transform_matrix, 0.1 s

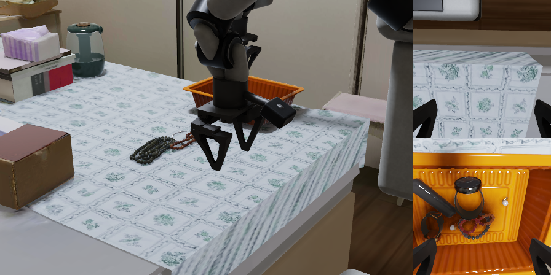R 579 -275 133, 10 -1 -100, 100 -2 10, 84. L 213 271 176, -2 -1 -100, -4 100 -1, 89. Camera -327 1080 616, 54 -74 -39, -81 -59 0
right matrix: 0.018 0.995 0.098 0.579 1.000 -0.017 -0.011 -0.275 -0.009 0.098 -0.995 0.133; gripper: 0.084
left matrix: -0.999 -0.037 -0.023 0.213 -0.036 0.999 -0.013 0.271 0.023 -0.012 -1.000 0.176; gripper: 0.089

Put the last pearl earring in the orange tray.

right matrix: -0.027 0.998 0.056 0.562 1.000 0.027 -0.007 -0.276 -0.009 0.055 -0.998 0.143; gripper: 0.085
left matrix: -0.999 -0.037 -0.024 0.213 -0.037 0.999 -0.013 0.271 0.025 -0.012 -1.000 0.175
